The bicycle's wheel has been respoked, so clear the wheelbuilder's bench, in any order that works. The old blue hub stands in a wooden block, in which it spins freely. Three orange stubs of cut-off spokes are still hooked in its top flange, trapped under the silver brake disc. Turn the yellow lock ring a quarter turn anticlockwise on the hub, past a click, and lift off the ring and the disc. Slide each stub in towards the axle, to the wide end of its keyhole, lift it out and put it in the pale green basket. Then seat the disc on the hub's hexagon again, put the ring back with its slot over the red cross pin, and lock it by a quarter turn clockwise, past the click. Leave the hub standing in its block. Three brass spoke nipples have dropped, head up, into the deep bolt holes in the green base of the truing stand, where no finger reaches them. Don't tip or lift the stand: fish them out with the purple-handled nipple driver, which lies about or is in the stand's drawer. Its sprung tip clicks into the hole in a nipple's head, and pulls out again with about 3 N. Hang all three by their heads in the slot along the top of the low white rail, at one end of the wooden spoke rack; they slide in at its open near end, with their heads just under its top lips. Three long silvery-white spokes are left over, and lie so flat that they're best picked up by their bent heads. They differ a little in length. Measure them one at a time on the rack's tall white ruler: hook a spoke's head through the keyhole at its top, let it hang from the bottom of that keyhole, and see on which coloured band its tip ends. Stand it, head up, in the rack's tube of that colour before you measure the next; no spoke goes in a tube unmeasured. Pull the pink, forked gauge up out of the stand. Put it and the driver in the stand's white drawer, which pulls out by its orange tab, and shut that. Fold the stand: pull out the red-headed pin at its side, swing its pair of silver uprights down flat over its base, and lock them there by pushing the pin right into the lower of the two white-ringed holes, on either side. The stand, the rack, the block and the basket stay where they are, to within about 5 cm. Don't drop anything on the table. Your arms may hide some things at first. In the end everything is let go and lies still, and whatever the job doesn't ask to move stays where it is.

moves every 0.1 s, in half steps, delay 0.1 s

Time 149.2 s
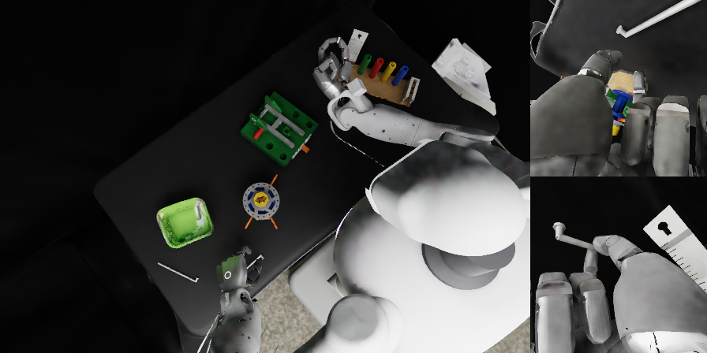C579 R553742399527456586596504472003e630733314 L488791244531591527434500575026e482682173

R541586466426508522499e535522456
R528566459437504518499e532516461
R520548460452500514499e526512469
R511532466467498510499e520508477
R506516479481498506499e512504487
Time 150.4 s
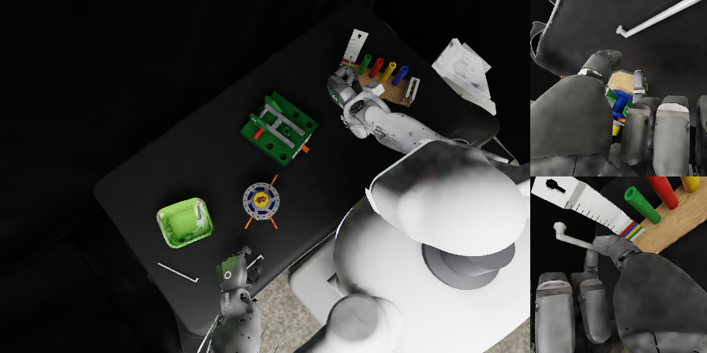C579 R564762391534522592594502465003e640738303 L488791244531591527434500575026e482682173

R538496603506496499499e491490526
R518496549e496494512
R504498508
hold
hold
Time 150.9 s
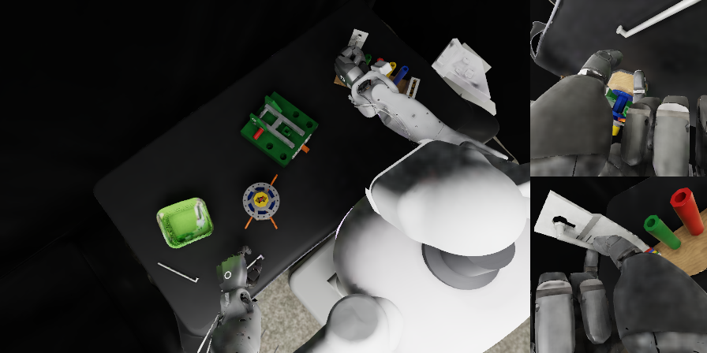C579 R568761404532519593594502467003e639736306 L488791244531591527434500575026e482682173

hold
R502502504
R502502507
R502498507
R502498507
R501498506
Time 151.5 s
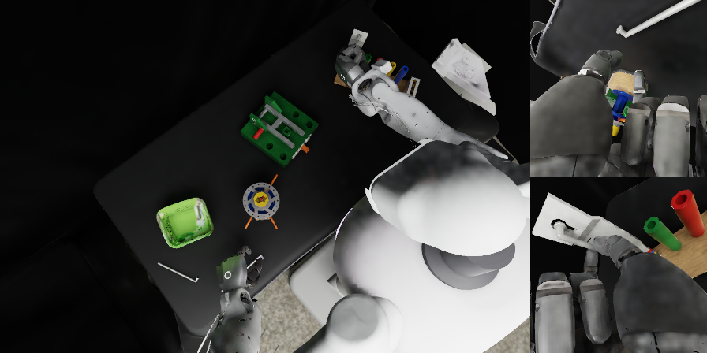C579 R569761406532520593594502467003e639736306 L488791244531591527434500575026e482682173

R498498503
R500500500
R503500500
R502502501
R499502502
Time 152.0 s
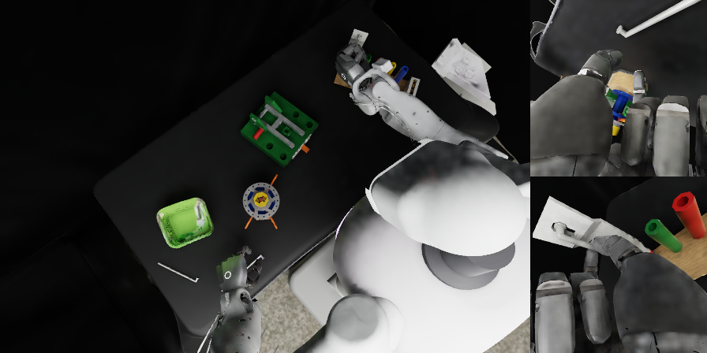C579 R570761406532519593594502467003e639736307 L488791244531591527434500575026e482682173

hold
R499498502
R500500503
hold
hold
